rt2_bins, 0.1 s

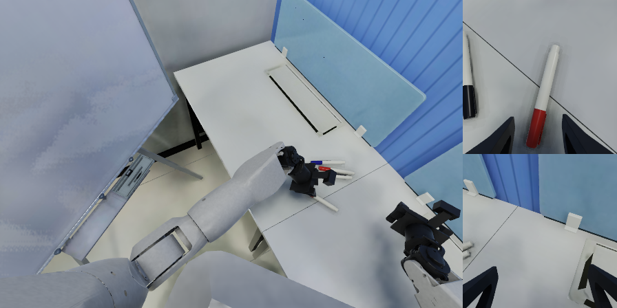R 496 -349 156, 84 -24 -49, -27 -96 1, 81. L 506 -80 66, 4 -66 -75, -100 0 -6, 42. Base. Head 22 60. Camera 132 80 817, 46 18 -87, 37 -93 0

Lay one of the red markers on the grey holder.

0 128 128 128 128 128 128 23 128 125 127 128 129 125 134 128 128 128 128 128
